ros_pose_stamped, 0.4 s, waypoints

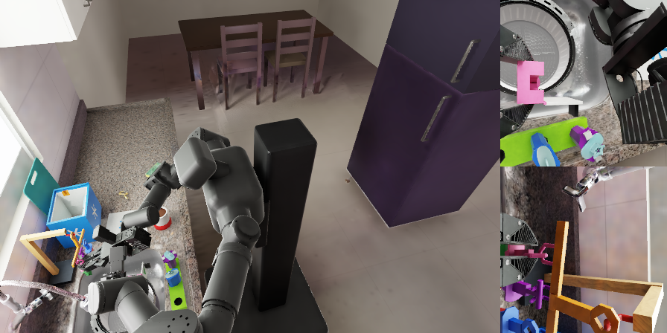R 549 -14 135, 91 -4 -42, -5 -100 -1, 14. L 362 116 132, -5 -50 -86, -100 9 0, 47. Camera 96 690 1164, -19 -70 -69, -96 26 0
right_pose: {position: {x: 0.5489, y: -0.0141, z: 0.1346}, orientation: {x: 0.843, y: -0.022, z: 0.538, w: 0.010}}
right_gripper: {position: 0.0138}
left_pose: {position: {x: 0.3617, y: 0.1161, z: 0.1323}, orientation: {x: 0.650, y: -0.713, z: 0.177, w: 0.194}}
left_gripper: {position: 0.0469}

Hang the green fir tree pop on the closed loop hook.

right_pose: {position: {x: 0.5543, y: -0.0126, z: 0.1296}, orientation: {x: 0.842, y: -0.021, z: 0.538, w: 0.009}}
right_gripper: {position: 0.0000}
left_pose: {position: {x: 0.3621, y: 0.1161, z: 0.1326}, orientation: {x: 0.650, y: -0.713, z: 0.176, w: 0.194}}
left_gripper: {position: 0.0012}
